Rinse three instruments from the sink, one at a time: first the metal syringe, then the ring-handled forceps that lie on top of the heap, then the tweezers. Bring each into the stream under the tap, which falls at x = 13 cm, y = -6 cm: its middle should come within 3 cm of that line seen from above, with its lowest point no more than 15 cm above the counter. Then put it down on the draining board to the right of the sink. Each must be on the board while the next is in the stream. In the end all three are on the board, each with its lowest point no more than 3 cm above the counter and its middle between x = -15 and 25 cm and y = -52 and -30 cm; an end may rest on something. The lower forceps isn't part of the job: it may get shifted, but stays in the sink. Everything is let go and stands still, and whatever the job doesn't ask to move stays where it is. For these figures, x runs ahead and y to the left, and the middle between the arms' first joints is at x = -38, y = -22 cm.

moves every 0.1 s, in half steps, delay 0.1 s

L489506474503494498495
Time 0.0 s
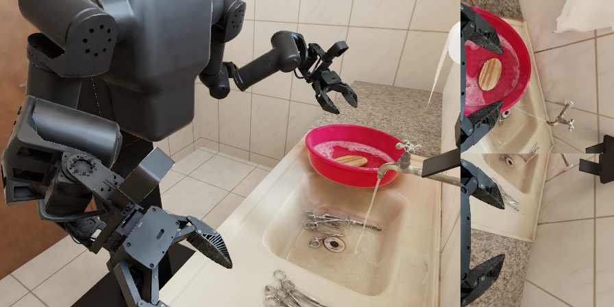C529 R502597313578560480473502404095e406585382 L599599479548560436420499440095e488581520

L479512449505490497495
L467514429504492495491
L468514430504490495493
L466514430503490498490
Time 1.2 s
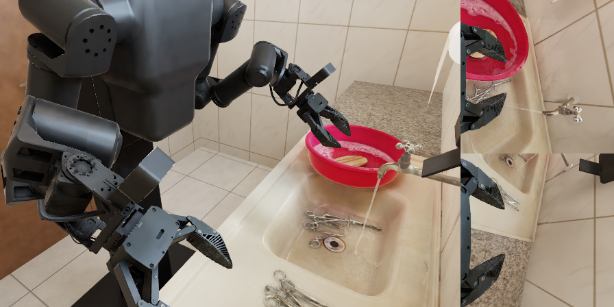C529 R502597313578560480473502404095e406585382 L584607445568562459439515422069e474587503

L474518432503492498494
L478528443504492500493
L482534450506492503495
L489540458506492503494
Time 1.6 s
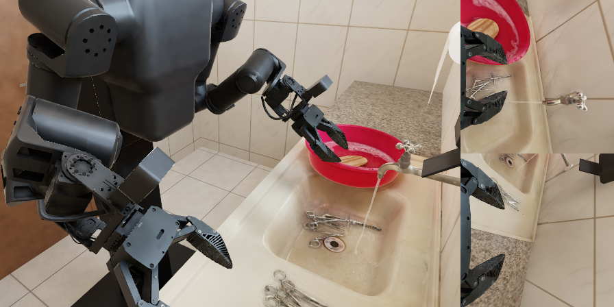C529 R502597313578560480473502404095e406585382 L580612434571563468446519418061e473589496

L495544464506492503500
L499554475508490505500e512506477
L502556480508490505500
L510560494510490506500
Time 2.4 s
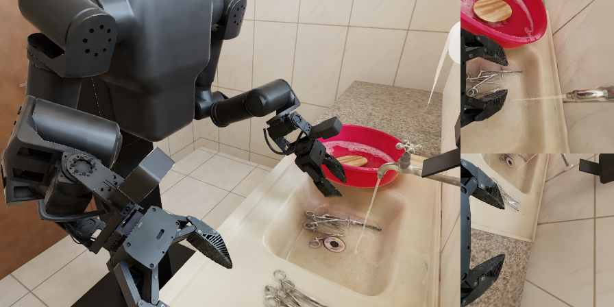C529 R502597313578560480473502404095e406585382 L581636426569571485456525414056e479591486

L521564508508492509495
L521560508507492508500
L522548510506494506500
L518540510504498507500e535502507
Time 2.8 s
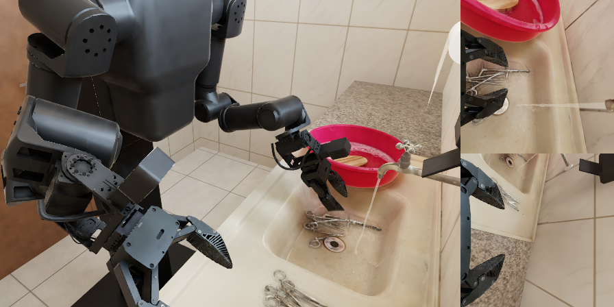C529 R502597313578560480473502404095e406585382 L585649428565576493459528413051e485592483

L511520507e532500518
L514514512503498501500
L511518507
L511520507502498503500
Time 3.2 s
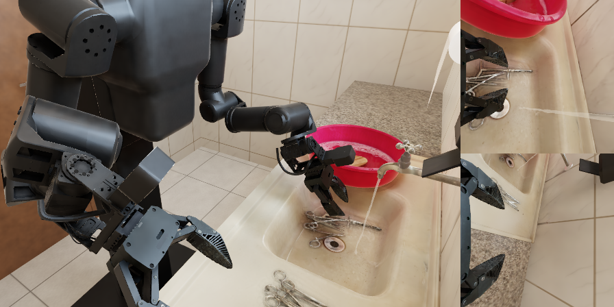C529 R502597313578560480473502404095e406585382 L587654429563578494458527413051e490592485

L509516507e531498517
L508512505e532498523
L511510510503500501500
L505510504
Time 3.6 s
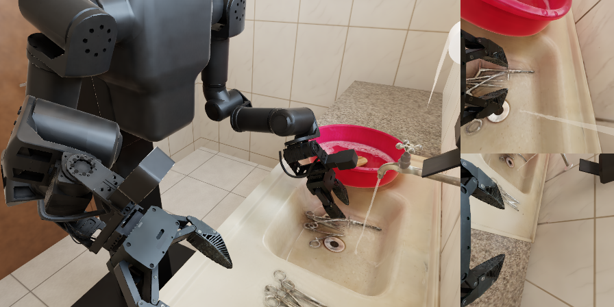C529 R502597313578560480473502404095e406585382 L588657430561579495459527413051e494591487

L506508503
L505510504501498502500e525496515
L505508504e529496518
L509502507
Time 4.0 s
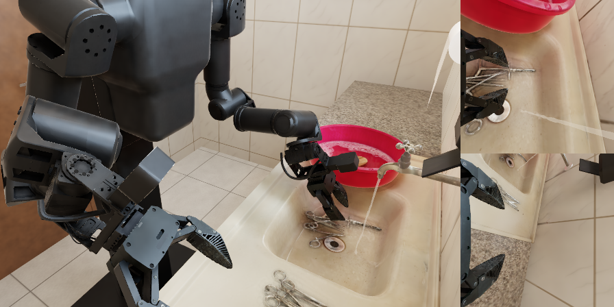C529 R502597313578560480473502404095e406585382 L588659430560580496459526413051e496591489

hold
hold
hold
hold
L518510503498500497489
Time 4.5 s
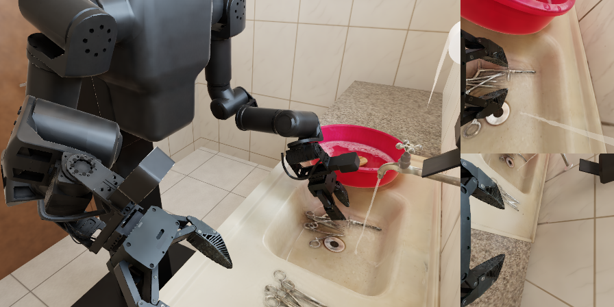C529 R502597313578560480473502404095e406585382 L589659431560580496459527413051e498591490

L536522506495502496490
L542528512495502496482
L542526512494500494487
L538528510494500497483e532490523
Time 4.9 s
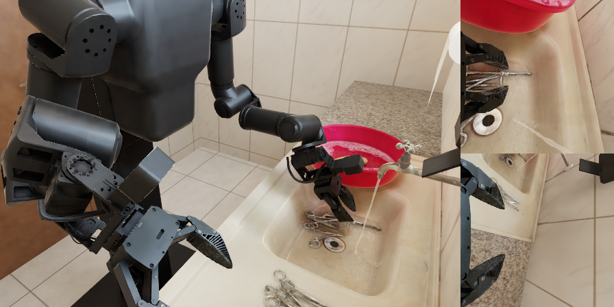C529 R502597313578560480473502404095e406585382 L596663432563577493459525412037e501590492

L534530510495502496488e535490524
L530522512500502496491
L512524505500502500495
L508518502
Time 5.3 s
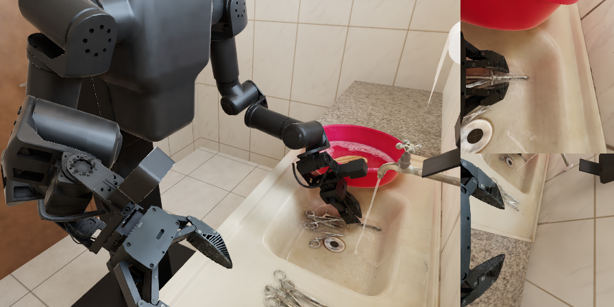C529 R502597313578560480473502404095e406585382 L602668433565576490459523412022e506589495

L506518503
L504512502500500500492
L500504500500500500492
L497504499500500500482e510496508
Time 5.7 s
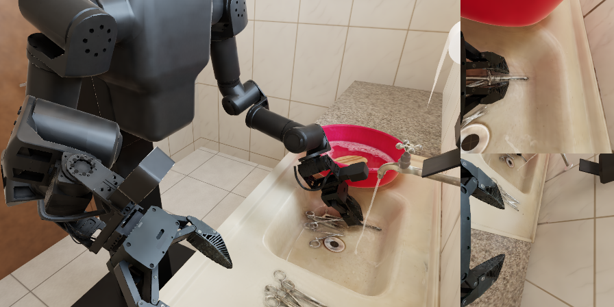C529 R502597313578560480473502404095e406585382 L603671434565575490459523412017e507588495

L497504499500500500485e510496508
L499502503501500502491
L498502501501500502491
L498502501500500500491
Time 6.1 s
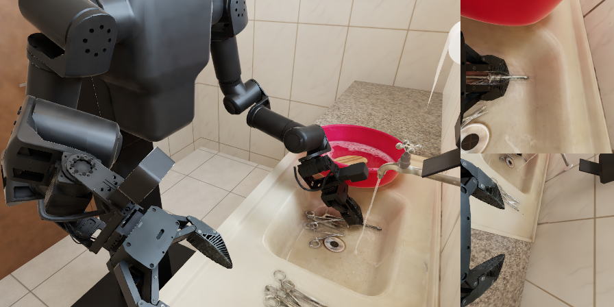C529 R502597313578560480473502404095e406585382 L603671433565575490459523412010e508588496

L498500504
L496498509
L497488506
L499478503
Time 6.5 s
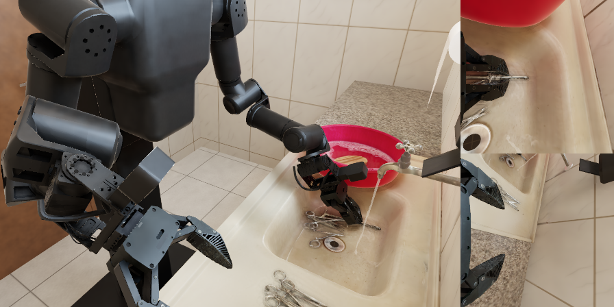C529 R502597313578560480473502404095e406585382 L603671434565575490459523412010e508588496

L502466496498500497491
L500462493496502493491
L497462490495502491491
L496462493497502490491
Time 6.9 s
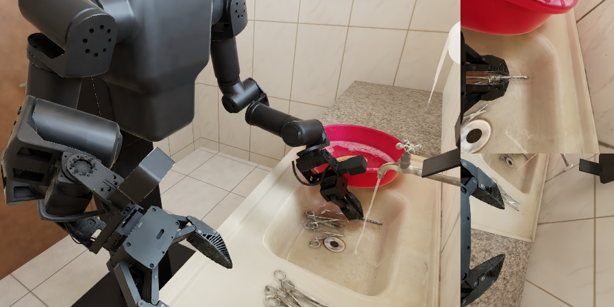C529 R502597313578560480473502404095e406585382 L602664433567573487459523412010e507588499

L500476496497500495491
L502490499
L503496501
hold
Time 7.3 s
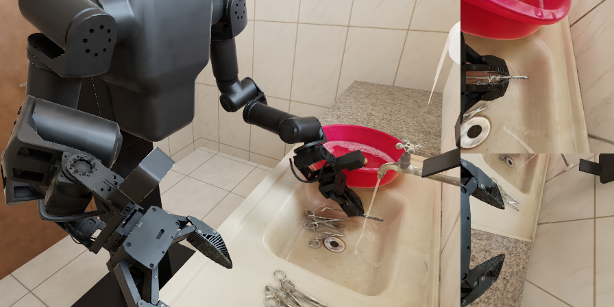C529 R502597313578560480473502404095e406585382 L602661432568572486459522412010e505588500

hold
L502496499
L502496499
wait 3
L492486479499504494491
L484472456496506489491
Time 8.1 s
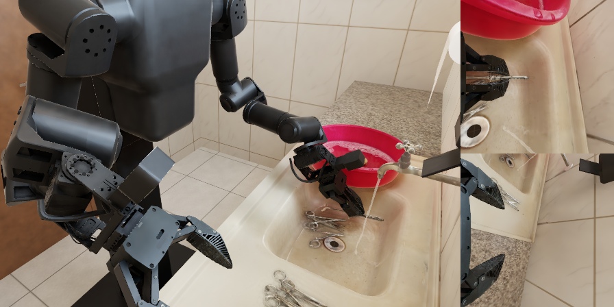C529 R502597313578560480473502404095e406585382 L602660432569571486459523411010e505588500

L475470443495508487491
L474472441496508489491
L474472441496510489491
L476472440494510490491
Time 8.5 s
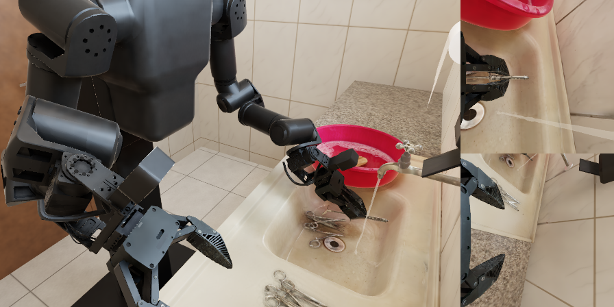C529 R502597313578560480473502404095e406585382 L599654422575563481457524413010e503588499

L476478444495508491491
L480482451496506493491
L485484458497506495491
L493488476
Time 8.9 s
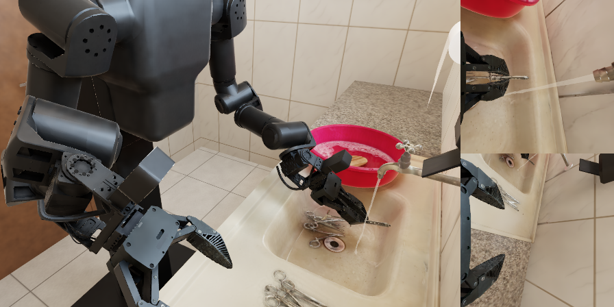C529 R502597313578560480473502404095e406585382 L595650412577558475454524414010e501589498

L495490480498504497491e514498501
L494490478e516498500
L494492478501504497491
L496494481
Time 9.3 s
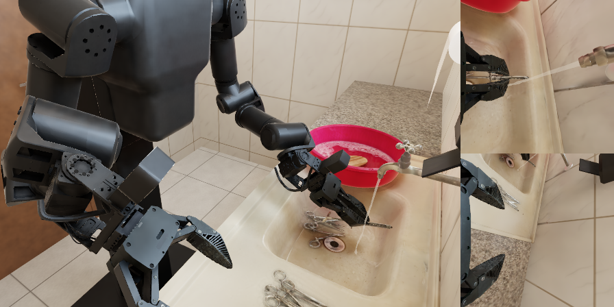C529 R502597313578560480473502404095e406585382 L593647407578556472453524415010e503589497

L496496486501502497491
L497498488
L495498487499502498491
L497494488e511498503
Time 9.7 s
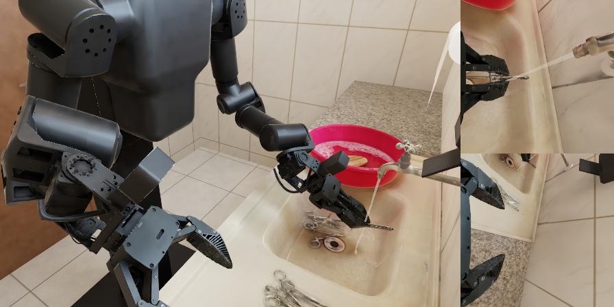C529 R502597313578560480473502404095e406585382 L593647406579555472453524415010e503589496

L495496487499502498491e514496504
L499496491
L500500496
hold
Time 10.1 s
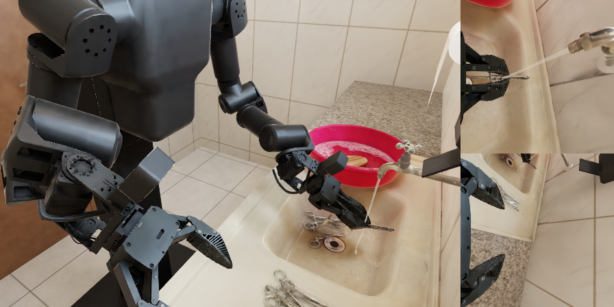C529 R502597313578560480473502404095e406585382 L592646404579554471452524416010e505589497

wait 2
L474494487502512503491
L447488478503524505491
L435482473503528505491
L432488475504528507491
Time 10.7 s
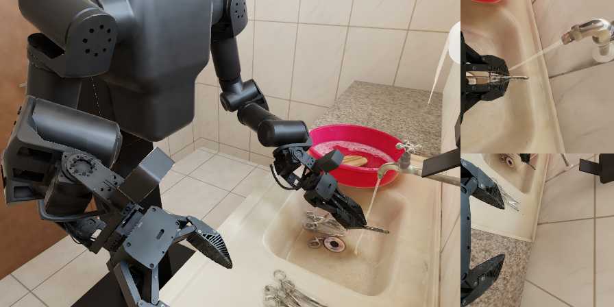C529 R502597313578560480473502404095e406585382 L586644401574556464443524422010e506588500

L434486474504528507491
L434484474505528504491
L435482473505528504491
L434482471505530504491
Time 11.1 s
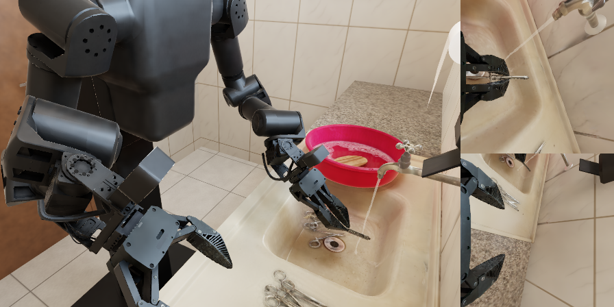C529 R502597313578560480473502404095e406585382 L572641396563561452428524435010e509585505

L437482472505528504491
L435484473505528504491e510496501
L437484472505528504491e511498498
L438486474505526501491
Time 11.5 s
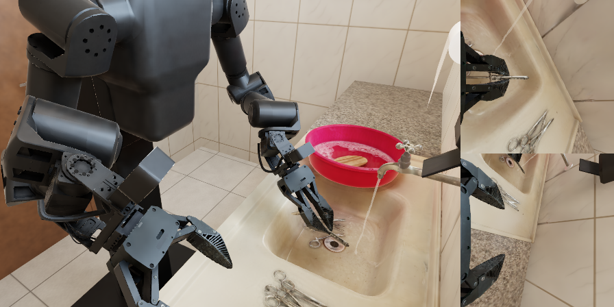C529 R502597313578560480473502404095e406585382 L559639391550565443415523453010e512584507

L437488472505526501491
L434490471504528502491
L435490473504528502491
L436492475505526501491
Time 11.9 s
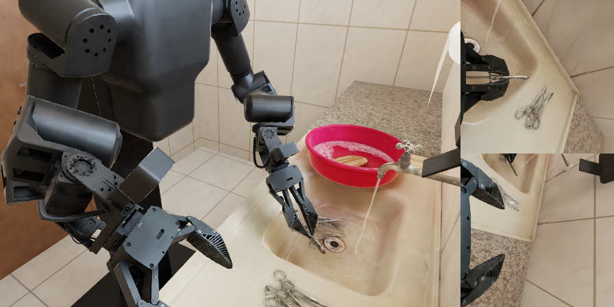C529 R502597313578560480473502404095e406585382 L545637385537568437407523471010e516583506

L437492472504526500491
L436492470504526500491
L434496471504526500491
L434496471503526501491
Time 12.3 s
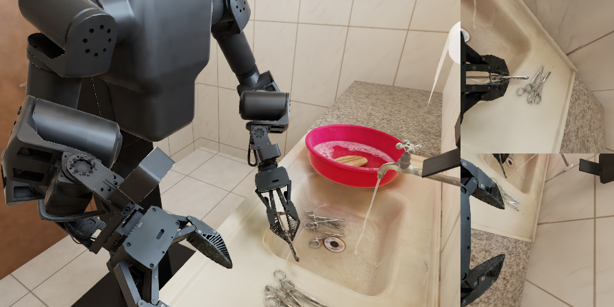C529 R502597313578560480473502404095e406585382 L532636380524571434403523489010e521582502

L434498471503526501491
L434498471502526499491
L435500473503526498491e510502466
L435504476504526500491e508504463
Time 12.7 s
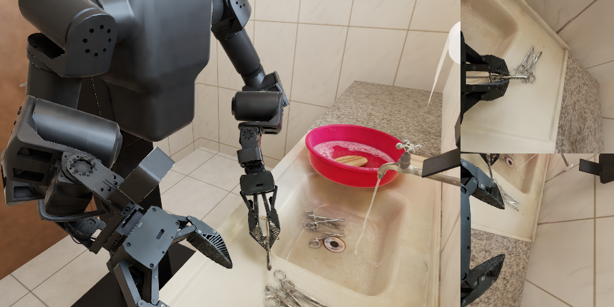C529 R502597313578560480473502404095e406585382 L519636375512572432403523508010e525581496

L433502472503524501491
L438502474504524500491
L462500483502516499491
L473510486502510499491
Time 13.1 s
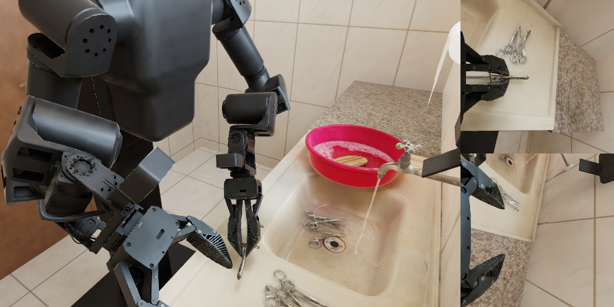C529 R502597313578560480473502404095e406585382 L506637370500574433406522525010e527582489

L470522488503510498491
L467518487502510499491
L479518492500508500491
L487520494
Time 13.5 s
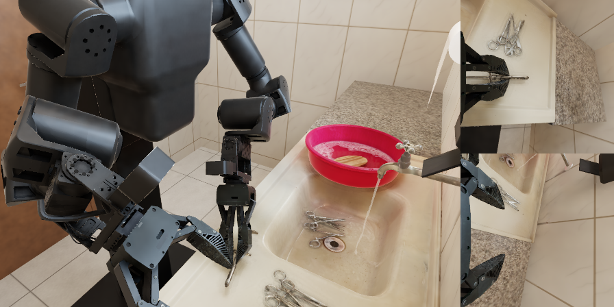C529 R502597313578560480473502404095e406585382 L501640368496575434408523531010e527582485

L492520498502502499491
L491514496
L491510496
L494508497
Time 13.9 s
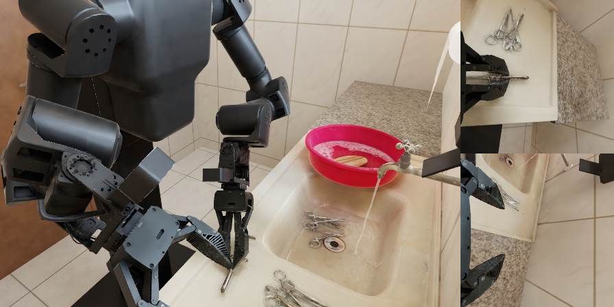C529 R502597313578560480473502404095e406585382 L499644367496575434408523532010e527582484

L494510497503502501491
L492510498
L494508497
L495508499
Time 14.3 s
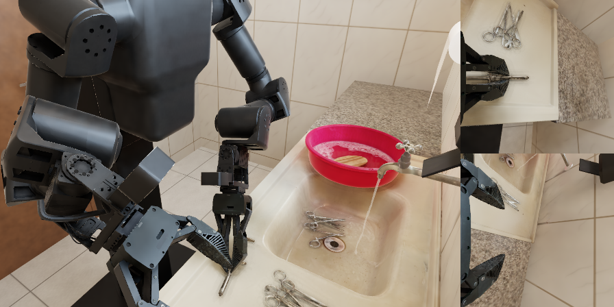C529 R502597313578560480473502404095e406585382 L498646367495576435408522533010e527582483

L496502498500502500514
L497500499500502500514
L497502499500500500512
L498502501500500500505
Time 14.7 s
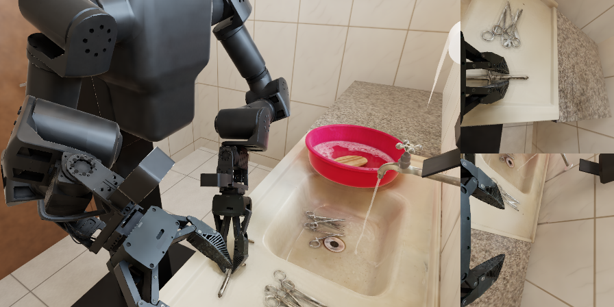C529 R502597313578560480473502404095e406585382 L498646367495576435409523534020e527582483

hold
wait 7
L498490501
L498478501
L508454502498498501500
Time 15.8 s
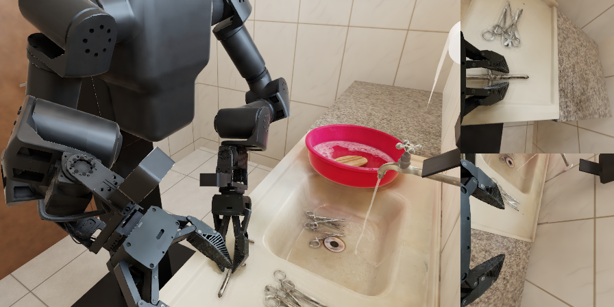C529 R502597313578560480473502404095e406585382 L497646367495576436409522534023e526582483

L519438500
L536454514498484501500
L549476527498472501500
L549496541500468504508
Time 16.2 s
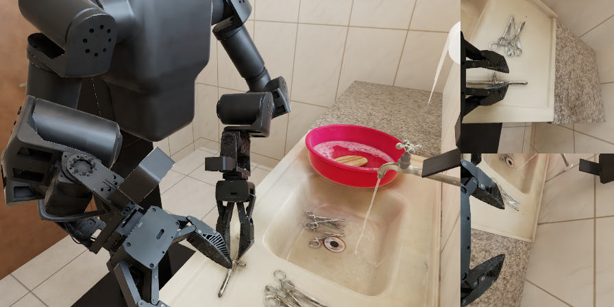C529 R502597313578560480473502404095e406585382 L502637370499576435406522527023e525582486

L550500545500466504508
L552502546500464504510
L549504548499466505506
L553504547500466504507
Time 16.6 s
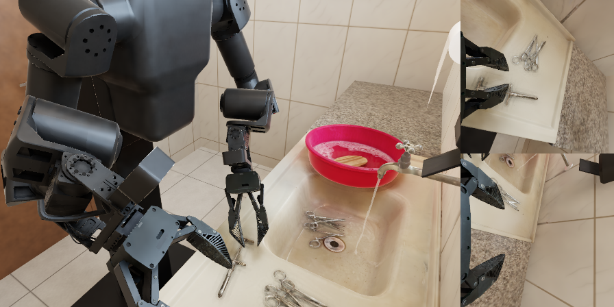C529 R502597313578560480473502404095e406585382 L512638379512576437402519504032e516586495

L553502547500466504505
L551500544499464505507
L552502546499464505506
L551502547498464504508
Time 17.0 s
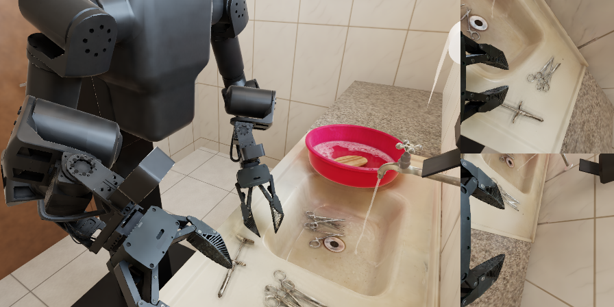C529 R502597313578560480473502404095e406585382 L524639390526577442404516477040e504587503

L552502546498464504505
L551502547498466504507
L555500546498466504505
L555502546498464504507
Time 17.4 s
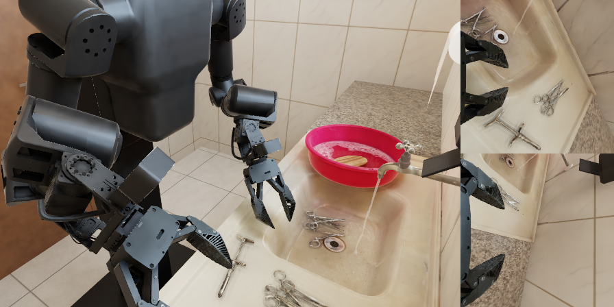C529 R502597313578560480473502404095e406585382 L533640398536578448411513457047e494587507

L555502546498464504505
L553504547498464504506
L556506548497464502500
L553510547498464504505
